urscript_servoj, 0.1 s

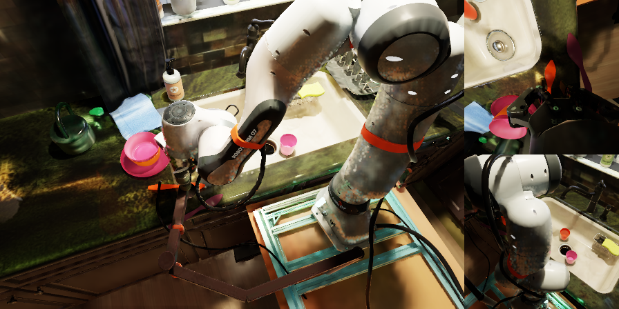R joints 39 9 30 -141 -11 154 1, 169 476 48, 3 9 -100, -97 23 -1, 45. Camera -244 431 825, 52 -13 -84, -25 -97 0
servoj([0.6756, 0.1490, 0.5291, -2.4661, -0.1996, 2.6922, 0.0089])
rq_move(127)

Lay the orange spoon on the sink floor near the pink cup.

servoj([0.6755, 0.2035, 0.5169, -2.4437, -0.2264, 2.7141, 0.0113])
rq_move(129)
